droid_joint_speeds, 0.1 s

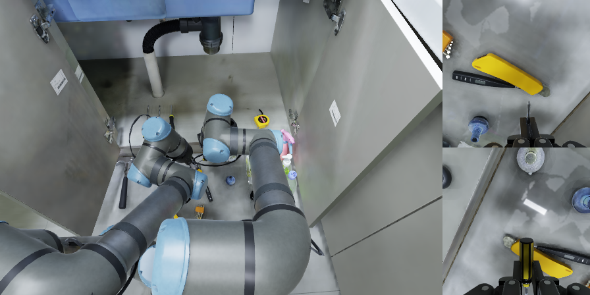R joints 83 -100 128 -119 -79 54, 395 -2 138, 3 16 -99, -87 -49 -11, 13. L joints 63 -107 140 -138 -101 -148, 368 49 130, 14 -26 -96, 87 49 0, 3. Camera -132 -23 1007, 54 -4 -84, -7 -100 0

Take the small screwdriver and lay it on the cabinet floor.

[0.00, 0.00, 0.00, 0.00, 0.00, 0.00, 0.63, 0.00, 0.00, 0.00, 0.00, 0.00, 0.00, 1.00]
